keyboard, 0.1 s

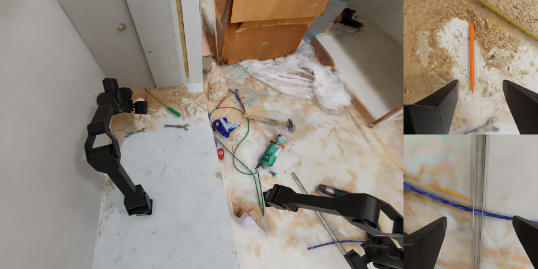R 595 864 -78, -2 100 2, -92 -1 -39, 70. L -359 759 543, 7 87 49, 99 -2 -10, 46. Camera 951, -2 89 46, 100 2 0

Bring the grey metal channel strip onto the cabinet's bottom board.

R> d2 f7 s7
